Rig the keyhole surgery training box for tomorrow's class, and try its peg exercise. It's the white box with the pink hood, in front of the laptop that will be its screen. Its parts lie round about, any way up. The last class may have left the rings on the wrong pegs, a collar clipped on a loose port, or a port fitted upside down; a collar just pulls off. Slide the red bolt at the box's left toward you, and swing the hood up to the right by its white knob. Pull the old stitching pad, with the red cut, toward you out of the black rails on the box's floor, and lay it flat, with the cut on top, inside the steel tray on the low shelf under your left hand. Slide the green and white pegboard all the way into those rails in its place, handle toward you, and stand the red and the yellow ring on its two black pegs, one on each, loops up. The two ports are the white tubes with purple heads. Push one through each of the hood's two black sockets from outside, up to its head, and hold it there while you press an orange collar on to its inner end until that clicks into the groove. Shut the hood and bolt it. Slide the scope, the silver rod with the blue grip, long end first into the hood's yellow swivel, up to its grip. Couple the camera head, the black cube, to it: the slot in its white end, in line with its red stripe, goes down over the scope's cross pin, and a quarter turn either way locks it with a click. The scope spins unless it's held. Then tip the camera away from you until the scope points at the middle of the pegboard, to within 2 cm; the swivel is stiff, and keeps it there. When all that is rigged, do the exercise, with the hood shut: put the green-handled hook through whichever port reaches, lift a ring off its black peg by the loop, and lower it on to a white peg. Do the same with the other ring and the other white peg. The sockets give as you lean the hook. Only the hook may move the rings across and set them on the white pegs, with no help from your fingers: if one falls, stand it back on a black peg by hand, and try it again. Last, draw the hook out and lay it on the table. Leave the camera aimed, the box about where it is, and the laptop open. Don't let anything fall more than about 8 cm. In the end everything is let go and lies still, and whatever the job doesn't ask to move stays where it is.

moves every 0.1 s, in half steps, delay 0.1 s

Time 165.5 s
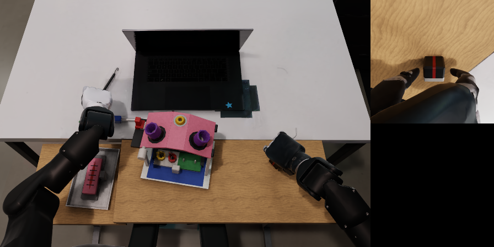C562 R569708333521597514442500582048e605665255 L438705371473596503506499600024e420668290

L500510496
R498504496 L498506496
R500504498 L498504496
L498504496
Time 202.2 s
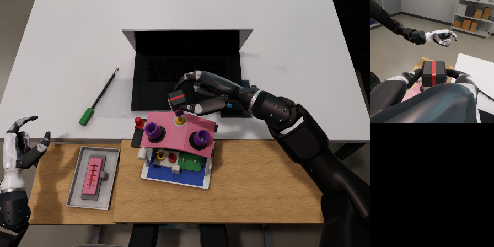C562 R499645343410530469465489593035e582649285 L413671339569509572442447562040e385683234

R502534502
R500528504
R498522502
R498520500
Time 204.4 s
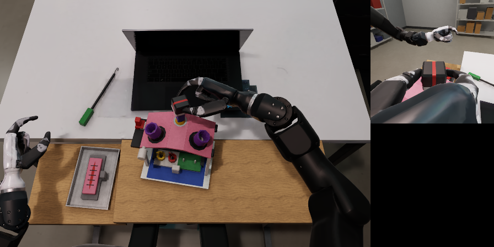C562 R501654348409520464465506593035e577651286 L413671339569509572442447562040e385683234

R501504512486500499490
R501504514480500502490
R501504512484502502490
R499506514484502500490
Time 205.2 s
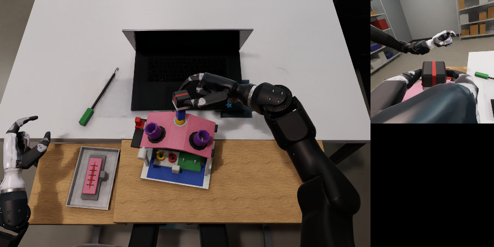C562 R502655353408510462465524591035e572648290 L413671339569509572442447562040e385683234

hold
hold
hold
R500502498498500500515
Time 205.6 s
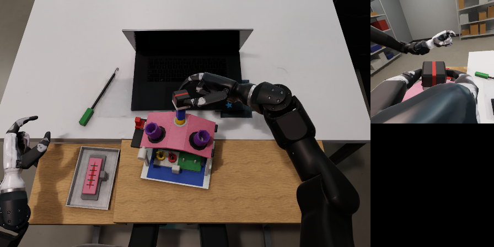C562 R501655353408510461465524590035e571647290 L413671339569509572442447562040e385683234

R500502498500500500515
R500502500500500500513
hold
hold
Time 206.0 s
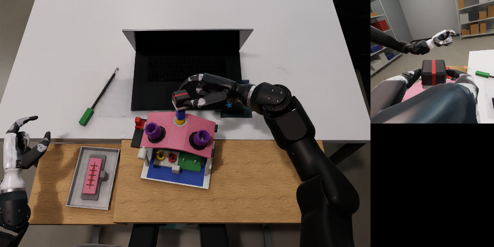C562 R501656353408510461465525590039e571647290 L413671339569509572442447562040e385683235

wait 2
R527502505 L500508516501494514500
R551506509 L497516534503486528500
R569512509503508506500 L496518545503482532500
R579512508507514513500 L501520546501482532500
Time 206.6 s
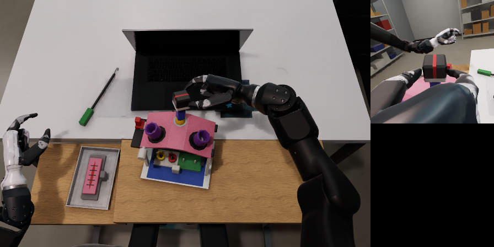C562 R506657353409510460464525590039e573648289 L411672342562516577445439557040e387683238

R584520499510520517500 L501520546499482528496
R586522497512526519500 L501520546499482526500
R566518493507520513500 L501514532500486516500
R565518491507522513500 L502520536495482515500
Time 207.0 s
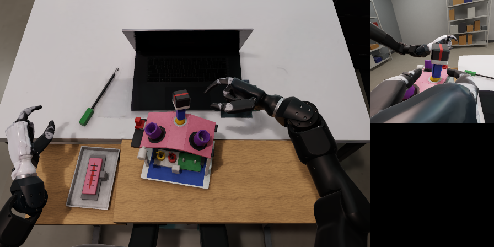C562 R520659353404503473473514595039e582655282 L411677351548527583451429551040e390685245

R571512491514526515500 L498528542492476517500
R555510488509520511500 L505518534495484511500
R563516488507522507500 L507520533494482505500
R569508487513528507500 L502532540490474503500
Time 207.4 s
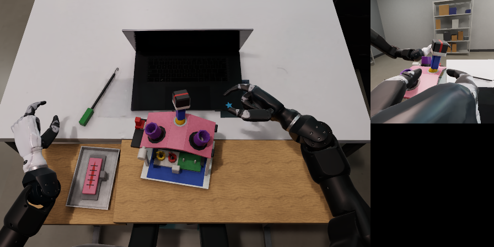C562 R531661352401496488488505599039e590663272 L409682358531536588450427547040e397687253

R553506489509522505500e521538452 L507524531492482501500
R559514484508522503500e521540446 L515520527491484493500e557522528
R566508481511528507500 L509526527487478489500e625558520
R551510483509522505500 L510524521489484487500
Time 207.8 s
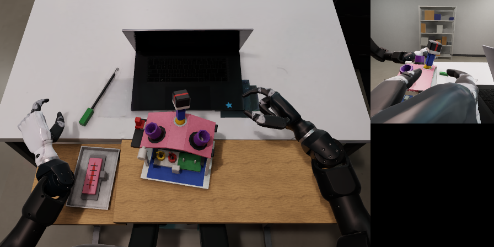C562 R541660350400493503503497600039e595668265 L410687363520542589445430545040e406690258

R558512480506524501500 L513530513487484475494
R566506477510530501500 L505530514484480478494
R552506481508522499500 L507522511490484479500
R554512476506522499500e511526449 L517522510490488477500
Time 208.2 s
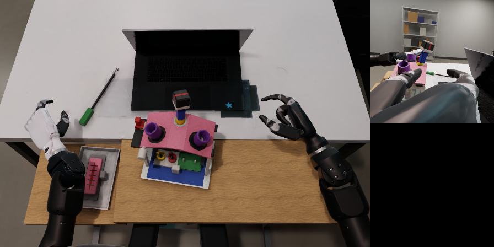C562 R552661347402491519520491597039e599673255 L411692366514548587433441544035e429698261

R564504473510530499500e510530439 L513524511484486478500e606490533
R552504479506524501500 L509516509490488481500
R551510473504522500500 L521514510490490477500
R561504472508530497500 L519518506485490475500
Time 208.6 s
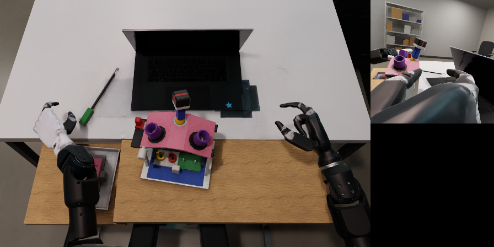C562 R561661343407490534535485592039e601677246 L413696367513554583423453543035e445696266

R552504475506524497500 L513514505490490479500
R551508471504524496500 L521512506488492479500
R561504468505530493500 L518520502482490478500e572458537
R551504473504522496500e500516456 L519512504488492479500
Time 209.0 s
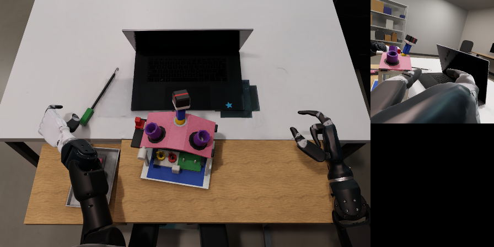C562 R572661339414490550551479583039e603679237 L414700367514562577415468541035e457692271

R551506469504522496500e497516454 L525512506490496477500
R559502464506530495500 L522518502484494478500
R545504469504524498500 L516514500486494481500e543456532
R545506467502522496500 L527514505488496481500
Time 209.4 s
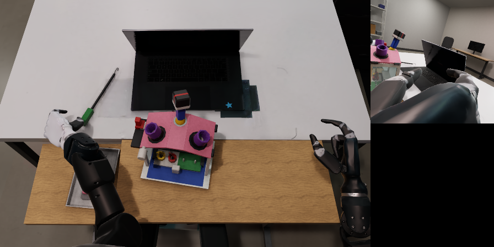C562 R583661333425491565565474571039e603682227 L417705366520568571409486539035e466684278

R547502467503524494500 L526518503486496481500
R547502467504524496500 L524522504486498481500
R528504479500514498500 L517510504493498487500
R522504484500512498500 L508500503497500494500e518472516
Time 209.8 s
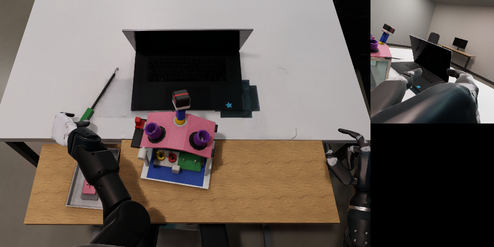C562 R590661328433491574573471562039e603683221 L420709367525571566407498538035e471678282

R522500484502512496500 L504498502e517474512
R524498481502512496500 L506498503
R520500484500510498500 L504496504
R517500488502508498500
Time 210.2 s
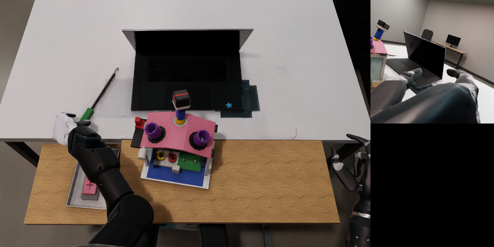C562 R594661325439492579577469556039e603683218 L421709367526571565407500538035e473674284

R515498490502508498500 Le515476511
R515498490500508498500 Le518470514
R515498488500508498500 L506498501
R513498491502506498500 L504498502
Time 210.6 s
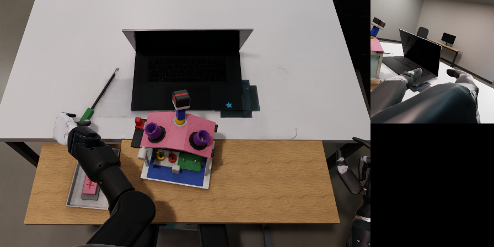C562 R596661323443492581579468553039e603683216 L421709367527571565408501538035e474671285

R509500493
R506500497 Le509484507
R504498498 Le509484507
R504496500
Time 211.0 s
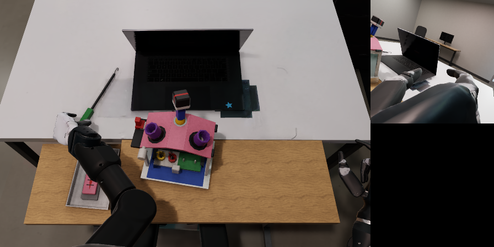C562 R597662322444493582579467551039e603683215 L421709367527572564408500538035e475670286

R502496500
R502496500
hold
hold
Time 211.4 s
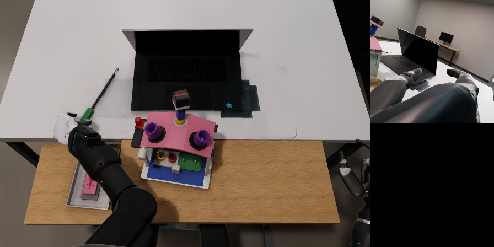C562 R597661322444493583579467551039e603683215 L421709367527571565408501538035e476669286

hold
hold
L503510508
L506518518
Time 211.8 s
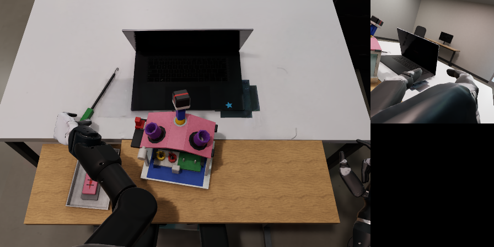C562 R598661322444493583580467551039e603683215 L421709367527572565408500538035e475669286

L510526523
L508526523
L506524521500500498506e484482518
L508524521500500498506e482480520
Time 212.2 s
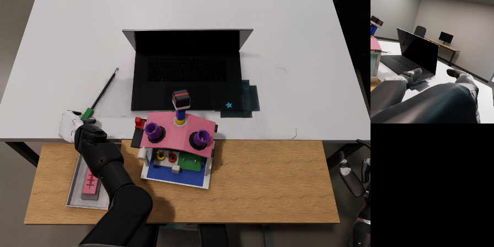C562 R598661322444493583580467551039e603683215 L423714371526572564408499539035e473668288

L508514515
L503504508500500498464
L496500502500500500464
L496500500500498500487
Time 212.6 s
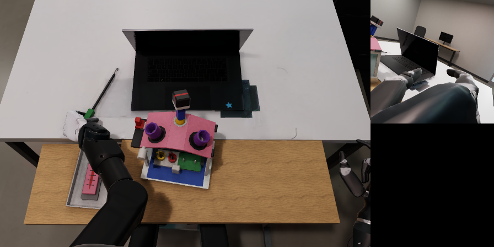C562 R598661322444493583580467551039e603683215 L425716373527572564408500539019e471667290

L496500500500498500487
L498498500500500500487
L498474500
L500450500
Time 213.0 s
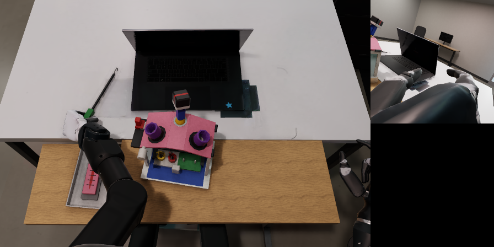C562 R598661322444493583580467551039e603683215 L424716373527572564408500538019e471666290

L500456502
L504476504
L504496502
L502502498
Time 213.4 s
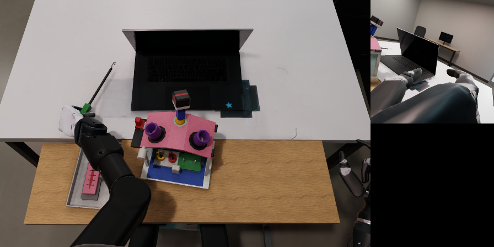C562 R598661322444493583580467551039e603683215 L424709374526571565407500538019e473664291

hold
hold
L502476518508514501490
L502450536516526502490
L498434540519532506490
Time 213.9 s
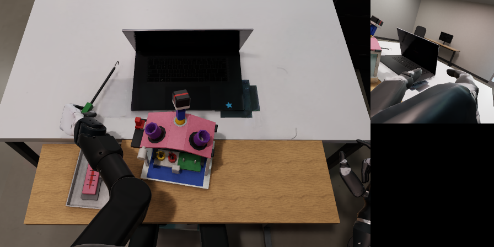C562 R598661322444493583580467551039e603683215 L426708376532569565410500544019e473664291

L492428537519532510490
L495428533517532512490
L499430528516532515490
L502432522514530517490
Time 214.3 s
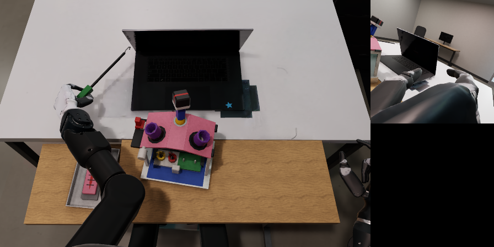C562 R598661322444493583580467551039e603683215 L427695383543564563424488564019e469664292

L504432518514530519490
L507432513512530521490
L507432511512530523490
L507434509510528523490e464514502
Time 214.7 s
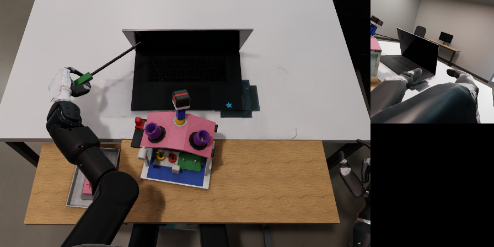C562 R598661322444493583580467551039e603683215 L429681386549566557445472579019e464664294

L509436505511528525490e460520500
L508442499509528529490
L508446497509526529490
L510442497511526529490
